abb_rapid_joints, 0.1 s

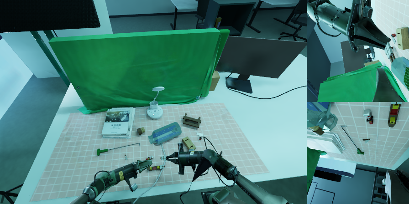R joints 27 64 -36 58 41 82, 189 -60 186, 24 75 -62, -97 14 -21, 5. L joints -28 64 -15 62 -55 65, 166 48 213, 30 -95 -9, 15 14 -98, 28. Camera -42 31 916, 66 -4 -75, -8 -100 -2
T_ROB_R: MoveAbsJ [27.3,63.9,-36.3,58.2,40.5,82.0], vmax, fine, tool0;
T_ROB_R: g_MoveTo 5.5;
T_ROB_L: MoveAbsJ [-28.0,63.7,-14.7,61.6,-55.2,64.9], vmax, fine, tool0;
T_ROB_L: g_MoveTo 27.8;

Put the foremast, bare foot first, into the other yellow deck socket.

T_ROB_R: MoveAbsJ [27.8,63.2,-36.6,60.9,42.3,83.4], vmax, fine, tool0;
T_ROB_R: g_MoveTo 0.0;
